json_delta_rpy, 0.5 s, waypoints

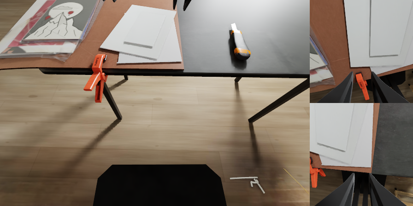R 617 -43 140, 1 11 -99, 0 -99 -11, 24. L 677 152 134, -2 -5 -100, -30 -95 5, 30. Base. Camera 218 24 317, 51 0 -86, 0 -100 0

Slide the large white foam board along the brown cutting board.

{"left": {"position": {"x": -0.1, "y": 0.1, "z": -0.3}}, "base": {"forward": 25.0, "left": 2.9, "turn_left": 0.0}}
